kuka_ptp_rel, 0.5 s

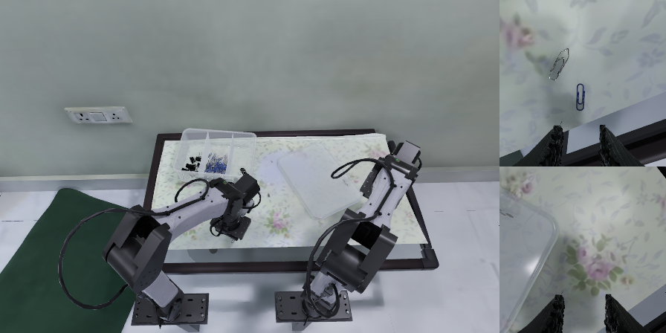R joints -37 87 70 -54 0 -1, 269 -407 136, 25 -20 -95, -61 -79 1, 30. L joints -41 91 58 -56 0 -14, 200 24 55, 1 -1 -100, -46 -89 1, 26. Camera -153 -37 938, 56 0 -83, -2 -100 -2

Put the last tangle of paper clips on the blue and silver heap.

R: GRIP(30.3)
L: PTP_REL {A1 0.18, A2 3.61, A3 -5.39, A4 8.98, A5 -0.11, A6 0.17}
